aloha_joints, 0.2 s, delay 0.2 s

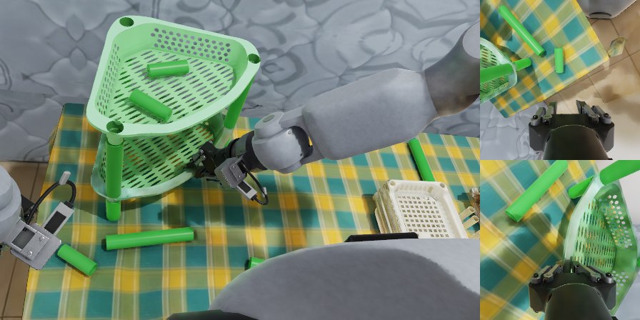R joints 30 76 -108 88 23 -17 -8, 521 46 59, 38 41 -83, 58 60 56, 17. L joints 38 2 25 -128 31 14 48, 345 354 145, 36 5 -93, -76 59 -26, 41. Camera -7 197 846, 56 -27 -79, -16 -96 22
[0.671, 0.039, 0.442, -2.233, 0.533, 0.243, 0.839, 0.46, 0.530, 1.326, -1.889, 1.543, 0.406, -0.295, -0.139, 0.19]

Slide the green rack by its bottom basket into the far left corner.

[0.671, 0.039, 0.442, -2.233, 0.533, 0.243, 0.839, 0.47, 0.496, 1.341, -1.830, 1.489, 0.342, -0.268, -0.199, 0.00]
